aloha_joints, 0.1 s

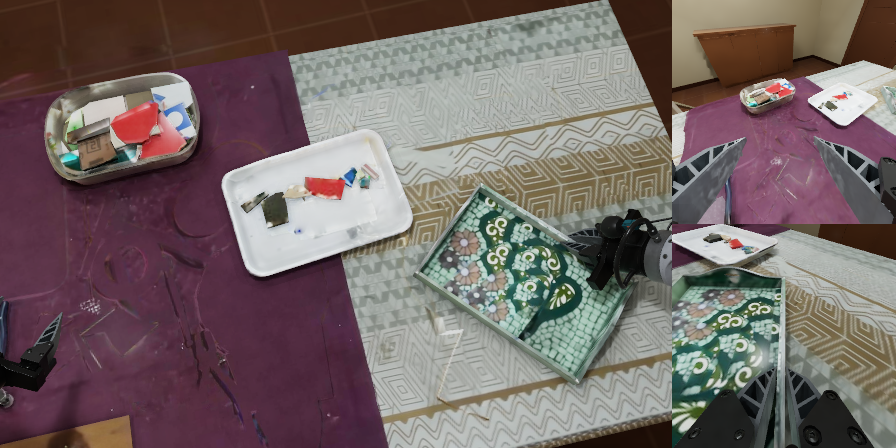R joints -83 -36 72 -62 21 3 52, 424 -379 20, 48 48 -73, 72 -69 1, 8. L joints 138 -44 -134 -113 -39 26 -36, 362 400 216, 78 -30 -55, -38 -93 -3, 78. Camera 139 41 1005, 35 -5 -94, -13 -99 0
[2.411, -0.761, -2.340, -1.966, -0.688, 0.462, -0.634, 1.00, -1.455, -0.636, 1.255, -1.080, 0.358, 0.059, 0.913, 0.10]

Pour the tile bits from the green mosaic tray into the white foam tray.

[2.411, -0.761, -2.340, -1.966, -0.688, 0.462, -0.634, 1.00, -1.455, -0.636, 1.253, -1.072, 0.357, 0.052, 0.919, 0.00]
